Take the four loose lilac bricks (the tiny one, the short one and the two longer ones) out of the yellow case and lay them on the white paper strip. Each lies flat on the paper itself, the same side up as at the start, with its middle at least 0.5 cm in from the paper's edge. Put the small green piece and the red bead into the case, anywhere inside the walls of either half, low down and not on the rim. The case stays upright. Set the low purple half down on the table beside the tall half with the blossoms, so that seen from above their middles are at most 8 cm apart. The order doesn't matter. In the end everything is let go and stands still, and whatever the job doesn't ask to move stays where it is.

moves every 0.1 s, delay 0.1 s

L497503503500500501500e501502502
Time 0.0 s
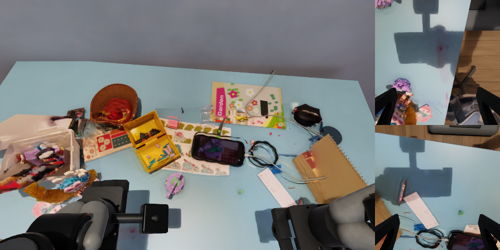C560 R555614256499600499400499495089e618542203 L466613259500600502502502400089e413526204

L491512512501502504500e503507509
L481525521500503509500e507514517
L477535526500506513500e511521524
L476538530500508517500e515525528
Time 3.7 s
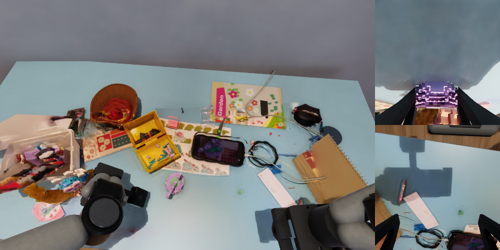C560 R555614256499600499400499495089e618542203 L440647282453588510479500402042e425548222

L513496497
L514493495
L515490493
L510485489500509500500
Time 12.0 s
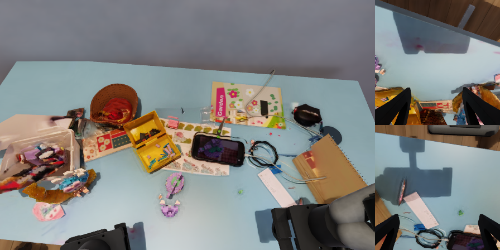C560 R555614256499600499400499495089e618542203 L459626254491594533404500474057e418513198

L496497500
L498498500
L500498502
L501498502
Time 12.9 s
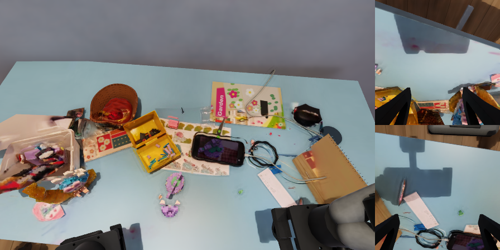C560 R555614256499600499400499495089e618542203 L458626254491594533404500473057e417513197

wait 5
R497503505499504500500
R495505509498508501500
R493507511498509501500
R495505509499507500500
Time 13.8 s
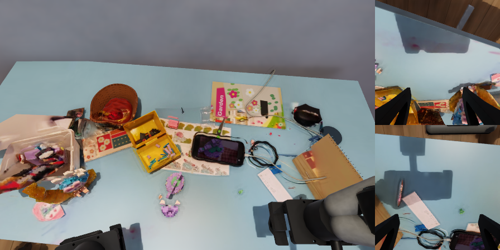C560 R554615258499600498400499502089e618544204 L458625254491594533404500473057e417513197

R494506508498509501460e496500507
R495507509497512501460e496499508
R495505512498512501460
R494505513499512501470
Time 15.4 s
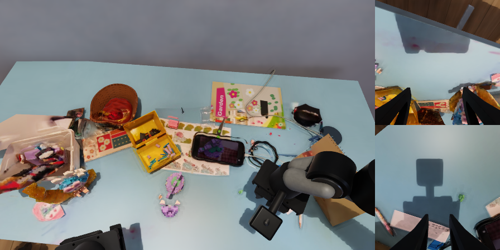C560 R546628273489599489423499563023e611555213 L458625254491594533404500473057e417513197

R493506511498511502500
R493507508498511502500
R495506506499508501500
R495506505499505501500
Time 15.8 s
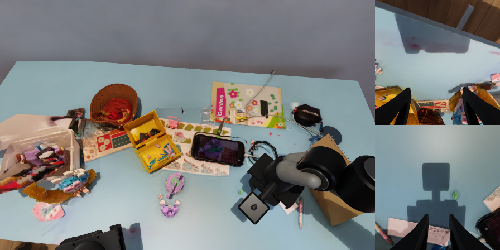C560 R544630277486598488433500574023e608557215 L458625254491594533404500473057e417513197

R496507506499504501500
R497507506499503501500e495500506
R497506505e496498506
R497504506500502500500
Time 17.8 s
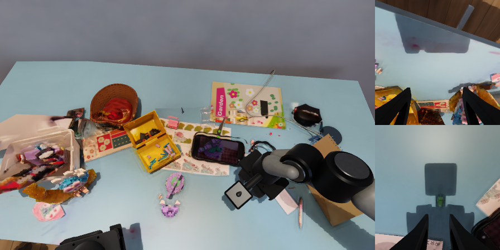C560 R540637282484598488440500580023e604561219 L458625254491594533404500473057e417513197

R500502500
R500502500
R500502500
R500502499
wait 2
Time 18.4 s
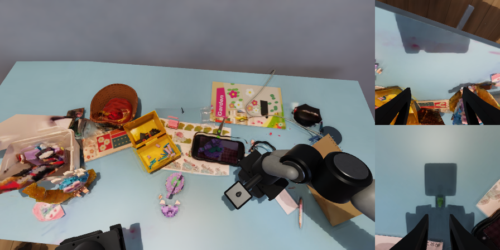C560 R540637282484598488440500580023e603561219 L458625254491594533404500473057e417513197

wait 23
R499506500
R497512500
R496515498
R495511497
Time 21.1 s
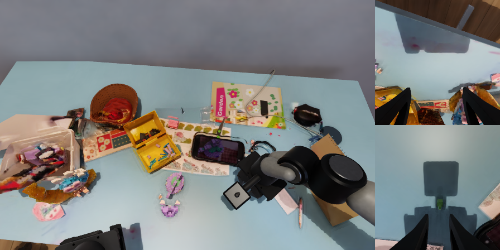C560 R540641282484598488440500580023e603562219 L458625254491594533404500473057e417513197

R496510499
R496510500
R497507499
R497505498
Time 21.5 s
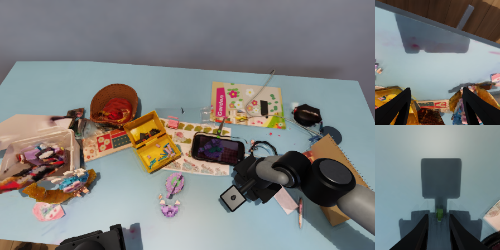C560 R539645281484598488440500580023e601565219 L458625254491594533404500473057e417513197

R498505500
R498505499
R498503499
R498501500
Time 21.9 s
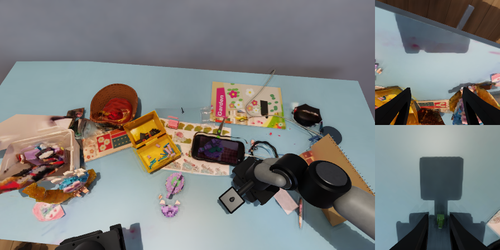C560 R539647281484598488440500580023e601566219 L458625254491594533404500473057e417513197

hold
R499500500500500500484
R499500500500500500484
R499500500500500500494
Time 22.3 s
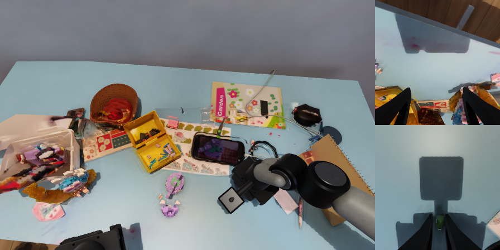C560 R538647281484598488440500580010e601566219 L458625254491594533404500473057e417513197

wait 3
R500496500
R500492500
R500487500
R500483500
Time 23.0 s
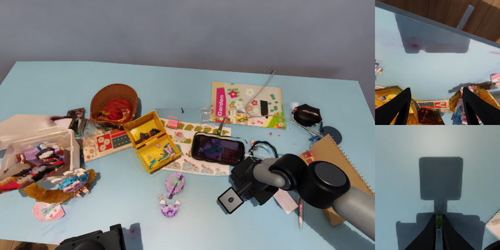C560 R538646281483598488440499580006e601566219 L458625254491594533404500473057e417513197

R502482500
R502482500
R503485500
R502491500
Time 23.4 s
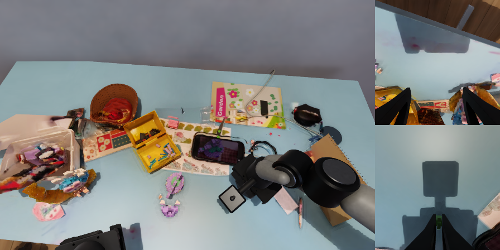C560 R537640280483598488440499580006e602563219 L458625254491594533404500473057e417513197

R502496500
R502497500
R502497500
R501497499
R501497499
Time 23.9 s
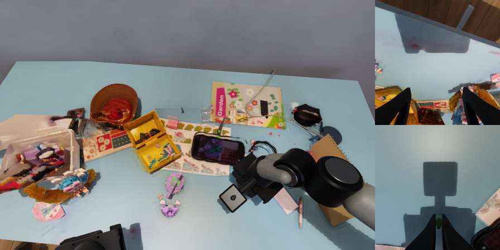C560 R538639280483598488440500580006e603562219 L458625254491594533404500473057e417513197

R501498500
hold
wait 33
R496500502500501502500e499501501
R488499510501505505500e495505504
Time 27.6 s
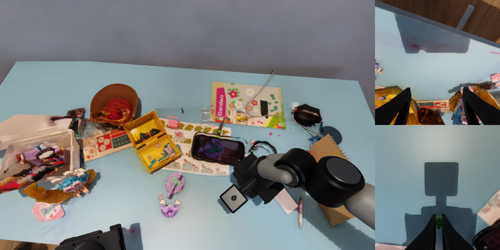C560 R538639280484598487440500580006e602562219 L458625254491594533404500473057e417513197

R476498521503510509500e490509507
R464497533506516513500e484514511
R456495540506521515500e478518513
R452493546506524517500e473520515
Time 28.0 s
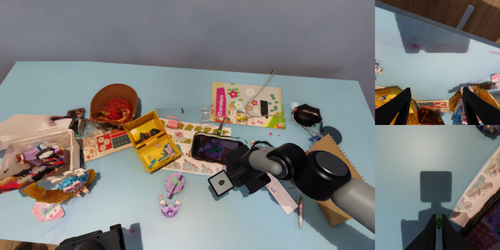C560 R527637289469595496455490589006e598566222 L458625254491594533404500473057e417513197

R450491549506528518500e468520516
R452492548504530517500e464520516
R455493546502532515500e459520516
R459495541500533513500e456517515
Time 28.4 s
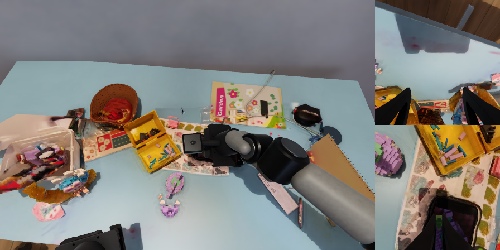C560 R509634308451585519498478597006e585573228 L458625254491594533404500473057e417513197

R462498531498532511500e454514514
R466502521495530507500e452511513
R469504511492528503500e451507511
R469505500489525501500e452503510
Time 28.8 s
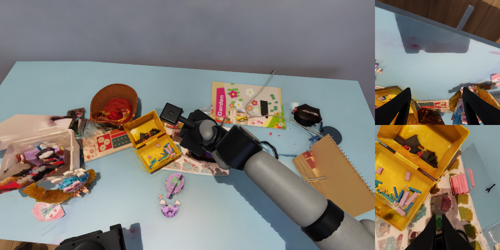C560 R496634320454581537544484588006e567578234 L458625254491594533404500473057e417513197

R469504489488520499500e455500508
R472503482488516496500e459498505
R474502478488512495500e463496504
R477500477489508495500e468495503
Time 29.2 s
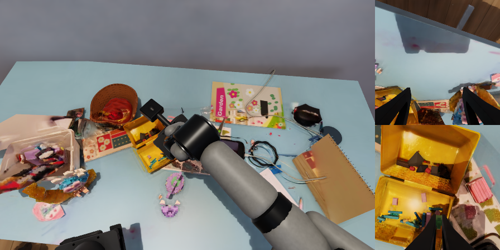C560 R487635316466587535565495576006e552578236 L458625254491594533404500473057e417513197

R482498479491506495500e475495501
R487499483494504496500e482496500
R492500489496502498500e489498500
R498502495e495500500
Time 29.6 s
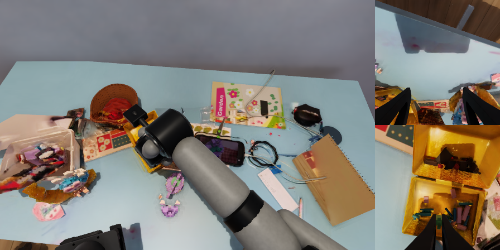C560 R478634308475593526571500570006e541575237 L458625254491594533404500473057e417513197

R502503499
R503503499
R502503499
R502503499
R502503500
R502502499
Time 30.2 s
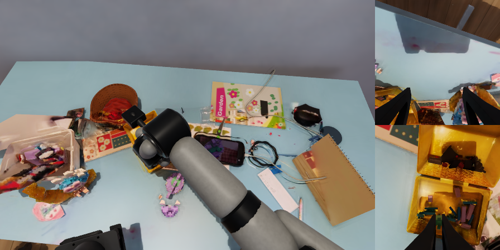C560 R478634307475594525572501570006e540575237 L458625254491594533404500473057e417513197

hold
hold
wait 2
R499503503
R499507505
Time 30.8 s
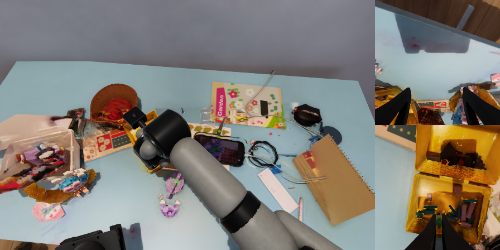C560 R479635307476594524572501569006e540575237 L458625254491594533404500473057e417513197

R499509505
R498505505
R497504504
R497504504
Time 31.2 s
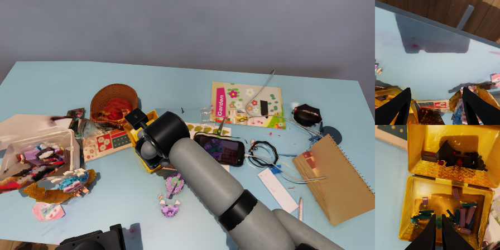C560 R479638308477594524572500569006e539574238 L458625254491594533404500473057e417513197

R497504503
R498503503
R497503503
R497503502e498492504
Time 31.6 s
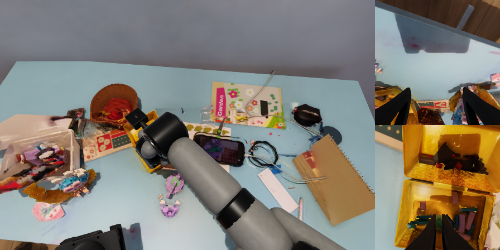C560 R479640309477594524572500569006e538573238 L458625254491594533404500473057e417513197

R497503501
R499502504
R499504502
R497504501
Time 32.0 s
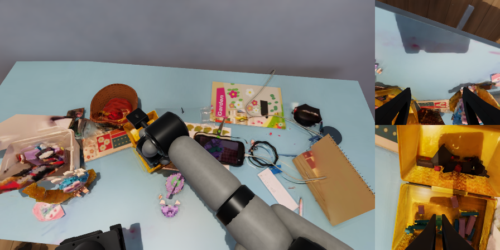C560 R478642310476594524573501568006e537570239 L458625254491594533404500473057e417513197

R496503502
R497502500
R497502501
R497503501
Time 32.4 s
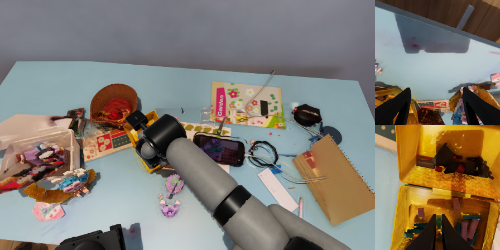C560 R478643310477594524573500569006e536570239 L458625254491594533404500473057e417513197

R497502501
R498500501
R498500501
R498500501500499501514
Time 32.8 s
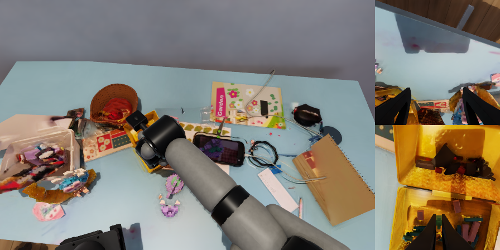C560 R478644310477594524573500569006e535569240 L458625254491594533404500473057e417513197

R498499501500499501514
R498499501500500501509
hold
hold
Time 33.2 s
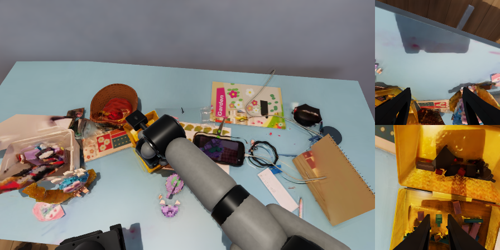C560 R477644310476594524572501569020e535569240 L458625254491594533404500473057e417513197

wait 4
R500497500
R500494500
R500489500
R502485500
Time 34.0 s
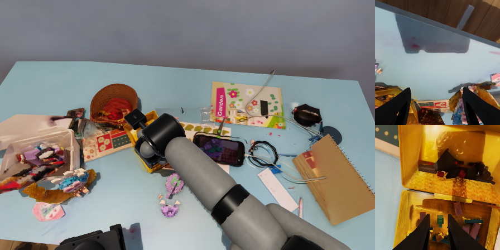C560 R476643310475594524572502569020e535569240 L458625254491594533404500473057e417513197

R504487501
R502494498501499498495
R500499496501499498495
R499501495
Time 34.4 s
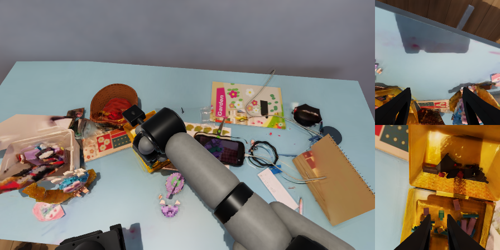C560 R476639310475594524572501569016e537570240 L458625254491594533404500473057e417513197

R499502495500499499500
R499503494
R499501495
R499501495
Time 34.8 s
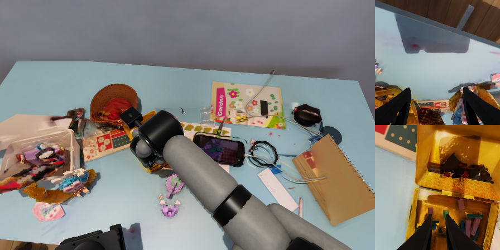C560 R475639309475594524571501570015e537570239 L458625254491594533404500473057e417513197

R499501496500499499500
R499502496
R499501495
R499501495500499499500
